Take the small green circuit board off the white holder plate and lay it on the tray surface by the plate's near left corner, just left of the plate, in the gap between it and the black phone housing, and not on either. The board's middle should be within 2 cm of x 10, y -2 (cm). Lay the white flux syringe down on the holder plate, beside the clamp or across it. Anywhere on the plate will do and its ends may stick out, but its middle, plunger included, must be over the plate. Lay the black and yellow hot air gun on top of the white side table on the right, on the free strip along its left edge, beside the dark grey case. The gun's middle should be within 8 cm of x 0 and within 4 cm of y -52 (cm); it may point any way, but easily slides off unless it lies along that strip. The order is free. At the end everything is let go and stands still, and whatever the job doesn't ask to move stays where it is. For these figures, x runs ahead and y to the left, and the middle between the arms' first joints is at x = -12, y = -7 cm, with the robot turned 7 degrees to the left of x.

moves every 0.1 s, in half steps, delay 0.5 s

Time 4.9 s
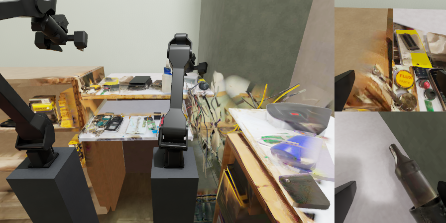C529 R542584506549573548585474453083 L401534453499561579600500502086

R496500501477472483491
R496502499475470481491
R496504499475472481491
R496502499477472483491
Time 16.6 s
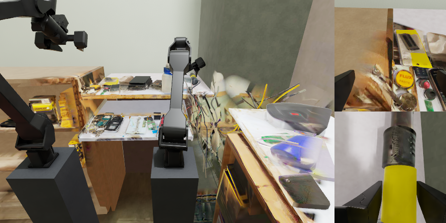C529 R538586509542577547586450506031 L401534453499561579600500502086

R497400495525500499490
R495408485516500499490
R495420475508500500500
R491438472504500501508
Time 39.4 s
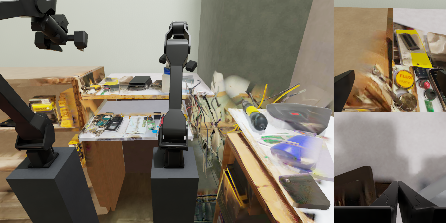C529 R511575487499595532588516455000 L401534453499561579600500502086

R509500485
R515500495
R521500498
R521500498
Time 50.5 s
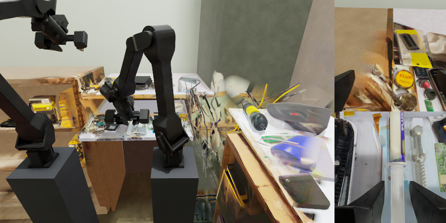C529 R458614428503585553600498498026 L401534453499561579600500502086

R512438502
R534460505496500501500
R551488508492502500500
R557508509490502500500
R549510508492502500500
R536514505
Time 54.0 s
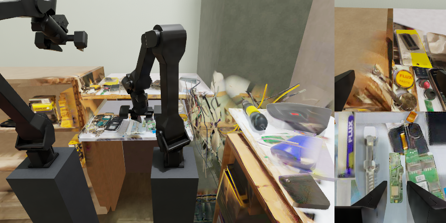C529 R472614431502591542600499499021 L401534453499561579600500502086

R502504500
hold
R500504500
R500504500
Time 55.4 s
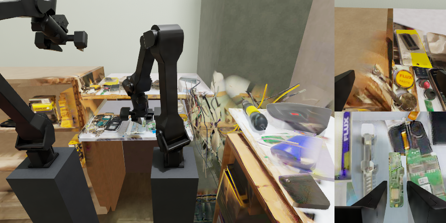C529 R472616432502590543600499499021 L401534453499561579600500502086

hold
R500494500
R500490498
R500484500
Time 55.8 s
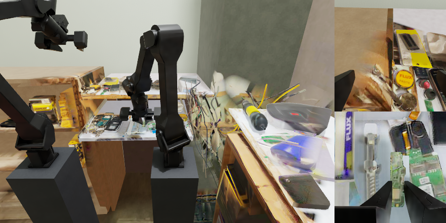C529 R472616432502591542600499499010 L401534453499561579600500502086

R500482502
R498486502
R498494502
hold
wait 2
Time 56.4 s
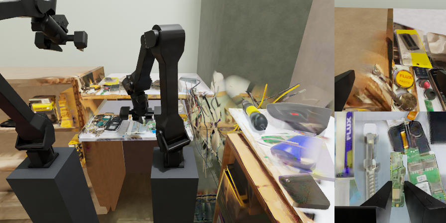C529 R472614431502591542600498499010 L401534453499561579600500502086

hold
R496482497
R496466491
R478462477
R463466468
R443480458
R433490456
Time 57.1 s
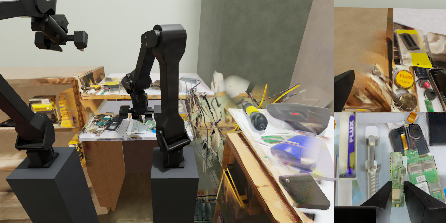C529 R472612431502591542600498499010 L401534453499561579600500502086

R433498456
R440500462
R449506470
R456510477
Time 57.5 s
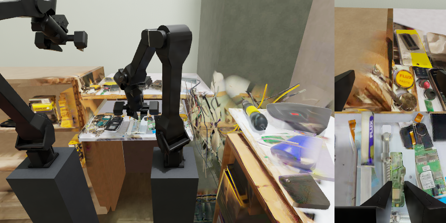C529 R465605426502591542600498499010 L401534453499561579600500502086

R468518486
R479524494
R490516500
R496504499
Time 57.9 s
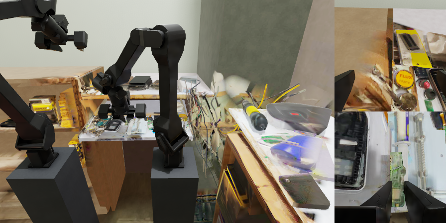C529 R453606418502590543600498499010 L401534453499561579600500502086

hold
hold
hold
hold
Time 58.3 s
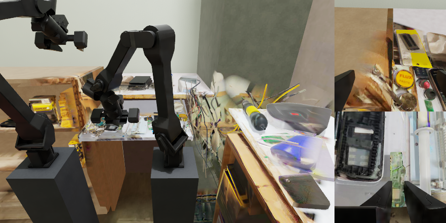C529 R448609416503590543600498499010 L401534453499561579600500502086

R498514498498504500500
R499528496498506500500
R501532496
R502530498
R500522502
R500518502
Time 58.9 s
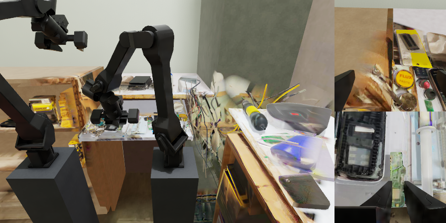C529 R448610416503590543600497498010 L401534453499561579600500502086

R502510500
R502504500
hold
hold
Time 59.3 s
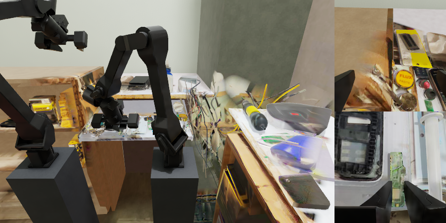C529 R448616416504591542600498496010 L401534453499561579600500502086

hold
hold
R500500500500502500508
R500500500500502500508
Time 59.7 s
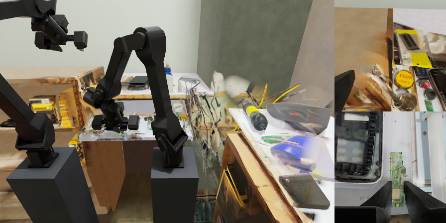C529 R448617416504591542600498496010 L401534453499561579600500502086

R500500500500500500506
hold
hold
hold
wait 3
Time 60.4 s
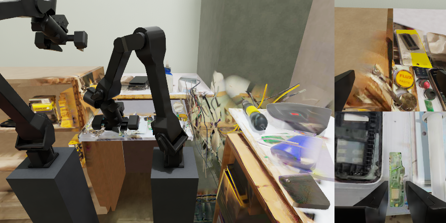C529 R448617416504591542600497496018 L401534453499561579600500502086

R500484500
R500468498
R500446498
R501434496
R513426494500498500500
R524422492500494500500
R536432491498490500500
R543444490498486500500
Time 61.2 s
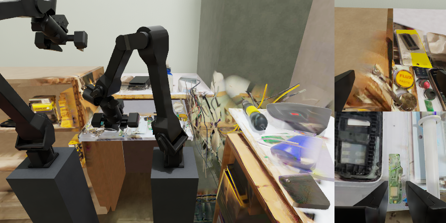C529 R448611416504591542600497496018 L401534453499561579600500502086

R545458490498486500500
R538466491498486500500
R522482494498492500500
R507496497
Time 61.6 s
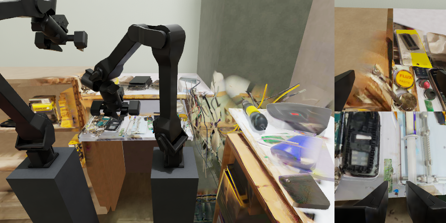C529 R452596415502591542600498499018 L401534453499561579600500502086

hold
hold
hold
hold
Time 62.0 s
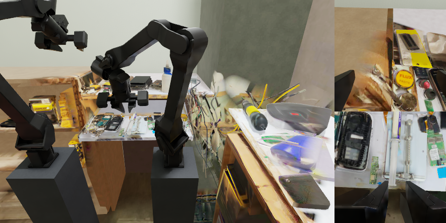C529 R459589413499591541600498508018 L401534453499561579600500502086

hold
hold
hold
hold
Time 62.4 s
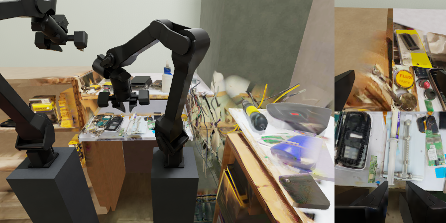C529 R459589413499591541600498508018 L401534453499561579600500502086

hold
hold
hold
hold
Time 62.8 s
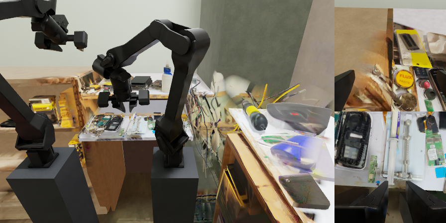C529 R459589413499591541600498508018 L401534453499561579600500502086

hold
hold
hold
hold
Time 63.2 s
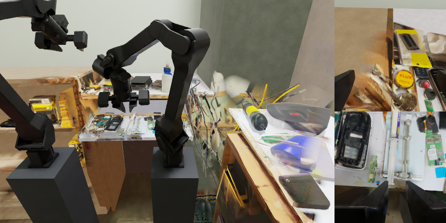C529 R459589413499591541600498508018 L401534453499561579600500502086

done
